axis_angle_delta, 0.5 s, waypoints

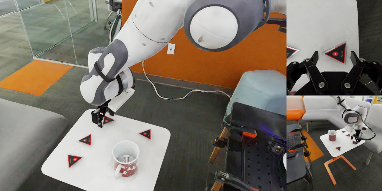R 677 -82 13, 0 0 -100, -8 -100 0, 80. Camera 312 412 632, 29 -73 -61, -91 -40 5

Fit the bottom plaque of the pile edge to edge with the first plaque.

position: -0.7 0.0 3.2; rotation: -0.02 0.03 -1.00 2.3; gripper: 8.8
